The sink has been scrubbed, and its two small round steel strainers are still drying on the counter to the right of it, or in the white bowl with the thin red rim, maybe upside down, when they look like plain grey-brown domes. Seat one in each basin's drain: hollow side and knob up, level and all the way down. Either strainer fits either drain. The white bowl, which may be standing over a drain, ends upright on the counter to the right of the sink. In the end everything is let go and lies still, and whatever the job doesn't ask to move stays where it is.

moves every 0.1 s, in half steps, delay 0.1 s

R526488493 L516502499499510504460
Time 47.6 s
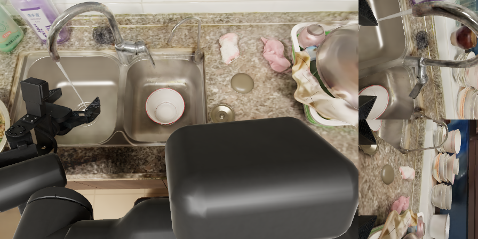C571 R571671305484529594598497517108e589614167 L433670330522558579597498474109e439659210

R554476486 L535504497497522506460
R583464479e567430501 L554508492494534509460
R601458474e580410505 L565510492493540513460
R591464473 L573510492493544513460
R585472473 L575510490493546513463
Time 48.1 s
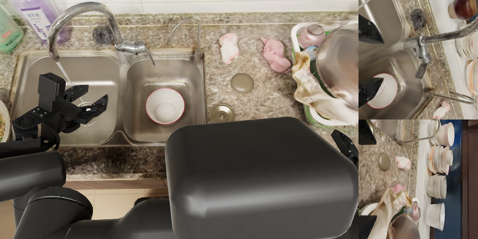C571 R588663301484528595599499517108e598602167 L445671329536562569587504450054e429655211

R565478482e533442508 L573510492493544513478
R547484487e536450513 L573510492495544513490
R520496492 L573508494495546513500
R507502495 L573508494493546513500
L572506497495544513500
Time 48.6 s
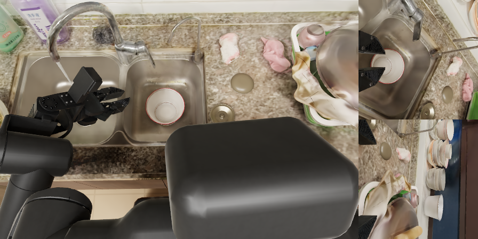C571 R600658298484529594598497517108e604591168 L464673326552571547559509420025e412648222

Re517490509 L572508497495546513500
Re520488510 L582510497495546513500
L589510501495544513500
L600510501495546513500
L603512505495546515500
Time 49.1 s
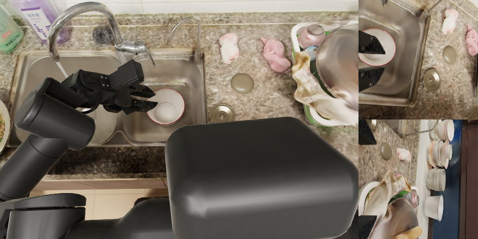C571 R600658298484529594598497518108e606590169 L485676325558579520522509403025e405641246

L607512506495546513500
L606510508497546514500
L602512507497544514500
Re513492507 L602512507495544513500
Re513492507 L590512507496538511500
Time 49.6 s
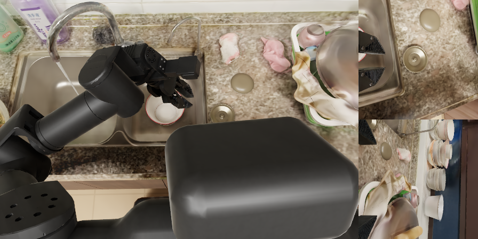C571 R600658298484529594598497517108e606589170 L511680326550586494480504402025e418639275

L575510510498532510500
L554508506498524508500
L538506505499516506500
L518504503499508504500
L506500501e502488511
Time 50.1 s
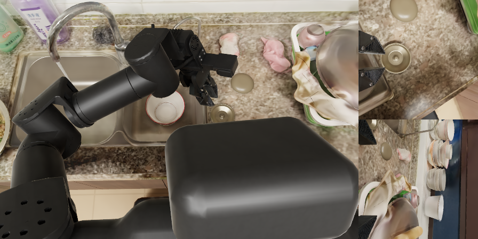C571 R600658298484529594598497518108e608589170 L526682327542589481459500409025e433636289

Le495490505
L497500504
hold
hold
L513524494
L528546491
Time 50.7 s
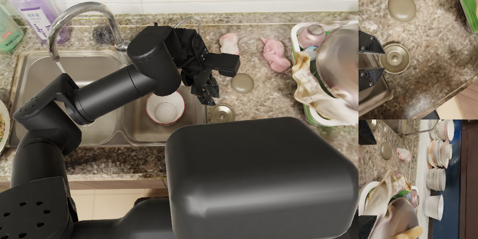C571 R600658298484529594598497518108e608589170 L527683327541589481458500409025e434635290

L543566480
L547572478
L538564481
L527550485
L516536491
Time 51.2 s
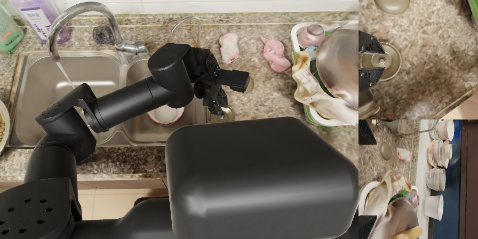C571 R600658298484529594598497518108e608589170 L536698325541589481458500409025e441640289

L512528492
L507526495
L505526495
L503516494
L505506497
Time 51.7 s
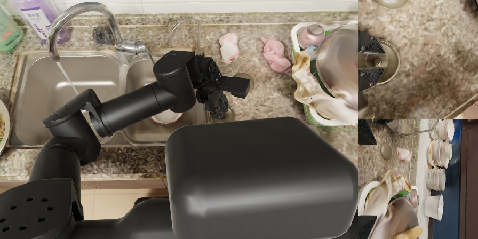C571 R600658298484529594598497518108e608589170 L538704324541589481458500409025e443642287

L504502499
L504500499
L503500496
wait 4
L502500500500500500475
L502500500500500500475
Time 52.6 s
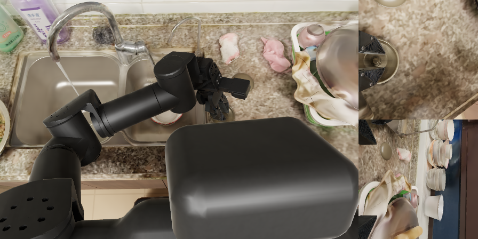C571 R600658298484529594598497518108e608589170 L538705323541589481458500409020e443643287

L500500500500500500485
L498500502500500500491
L498500502500500500491
L498500502500500500491
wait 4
L498466500
L496434499
L450428507502488498491
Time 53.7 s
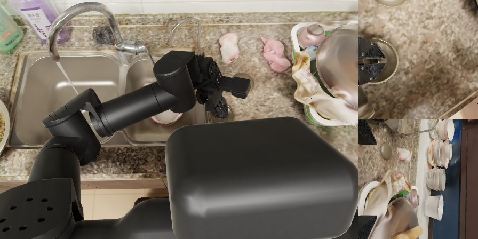C571 R600658298484529594598497517108e608589170 L538701323540589480458499409010e441642287

L401444507502476498491
L371468504500468500491
L372476498498470498491
L370482500500470500491
L369482501500468500491
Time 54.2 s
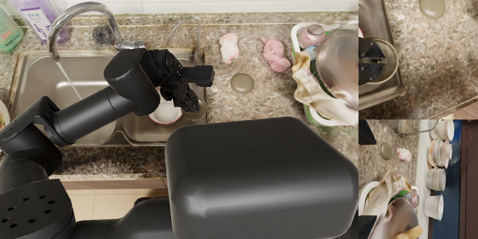C571 R600658298484529594598497517108e608589170 L510690325544589491480500402010e420638277

L370482500500468498491
L365482503500468500491
L365484501500468500491
L365484503500468500491e444468412
L365484501500468500491e451464413
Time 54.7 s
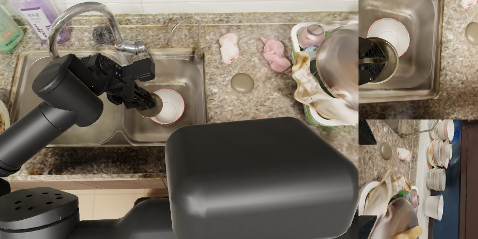C571 R600658298484529594598497517108e608589170 L476686326545589504509500400010e400631257

L366486499500468500491
L364496500500466502491
L362508500500464502491
L382520498498460500491
L401530497498454500491
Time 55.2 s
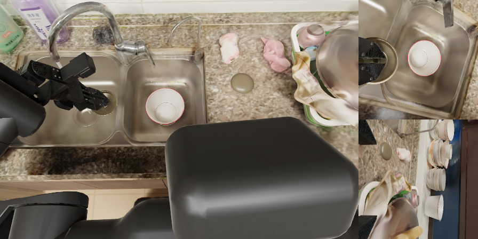C571 R600658298484529594598497517108e608589170 L442684327542589519539501408010e391622237

L420538495498452500491
L426540494498450500491
L432544495498450500491
L434550495500450498491
L440554497500452498491
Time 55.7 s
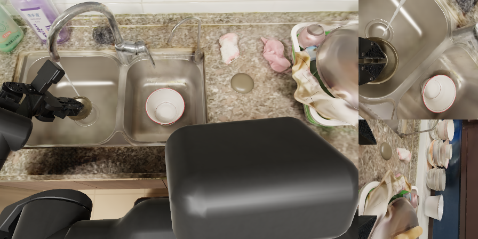C571 R600658298484529594598497517108e608589170 L420694327530589534575501434010e396631226

L442558497498450498491
L451560501500450498491
L458564504500452498491
L469576504500452498491
L477586506500450498491
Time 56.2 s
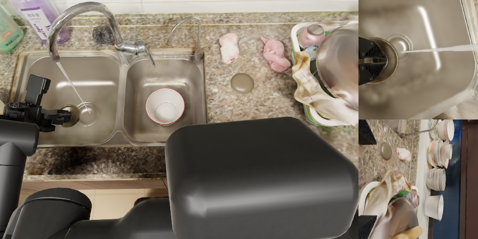C571 R600658298484529594598497517108e608589170 L405710327511589544596501473010e410646223

L493584505501456496491
L499576506501462496491
L501556506500472498491
L503538507500480498491
L500516508502490498491
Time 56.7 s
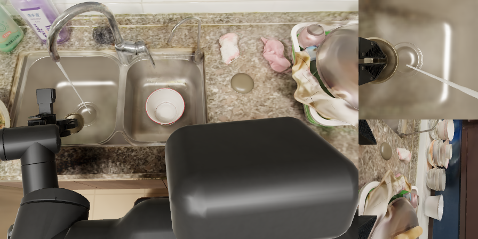C571 R600658298484529594598497517108e608589170 L402729327497589545600500506010e429659227

L501504504
hold
hold
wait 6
L499522518
L497546536
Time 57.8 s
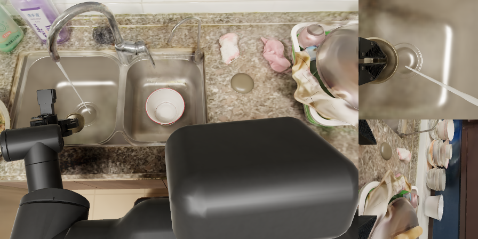C571 R600658298484529594598497517108e608589170 L402731328496589546600500509010e431660229

L498574553
L495588566
L498586563
L497576557
L498558540
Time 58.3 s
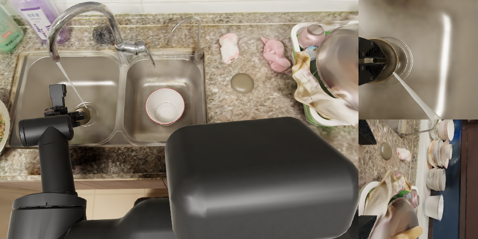C571 R600658298484529594598497517108e608589170 L401750342496589546600500509010e433661244

L499544528
L497534516
L498528510
L499526506
L501526506
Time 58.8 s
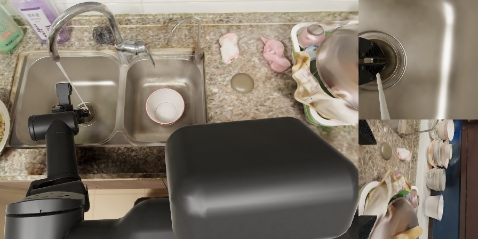C571 R600658298484529594598497517108e608589170 L401760348496589546600499509010e433659255

L500516502e491492513
L500504500e491496502
L492500498
L496500497
L496500499
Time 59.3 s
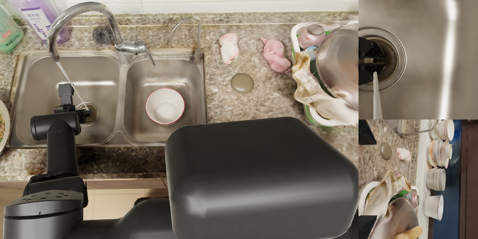C571 R600658298484529594598497517108e608589170 L401763349497589546600499509010e433657258

L496500499
L494500497
L496500499
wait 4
L500500500500500500515
L500500500500500500515
L500500500500500500512
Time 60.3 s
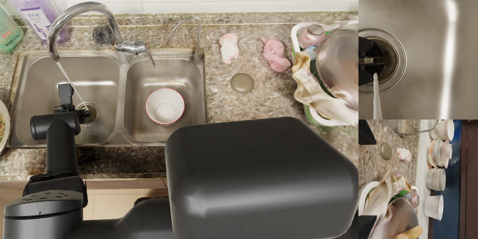C571 R600658298484529594598497517108e608589170 L401763349496589545600500509015e432657258

L500500500500500500505
hold
hold
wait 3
L500474498
L501450496
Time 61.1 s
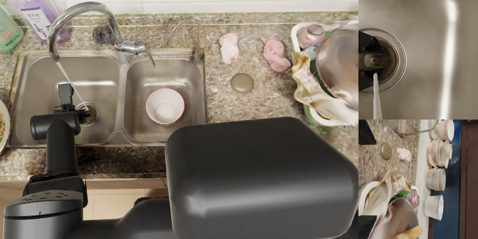C571 R600658298484529594598497517108e608589170 L401762349496589545600500509023e432658256

L501430476
L503422454
L505408434
L506394426
L505382434500504502500
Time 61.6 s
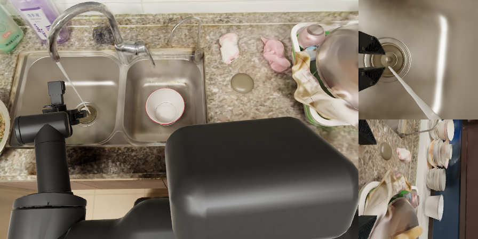C571 R600658298484529594598497517108e608589170 L402741339496589545600500509023e429660241

L502376445499508504500
L500370465501516506500
L501368476500522508500
L518370483500526510500
L537376487500528510500
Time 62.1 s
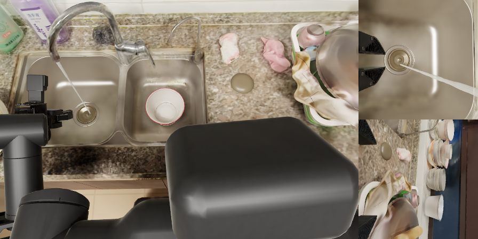C571 R600658298484529594598497517108e608589170 L404709329498589546600504497023e418653229

L570406483495530513500e382390508
L614414481495538515500e403402530
L653434478495542515500e432430546
L677454479497544516500e463460564
L685474478497542516500e487482579
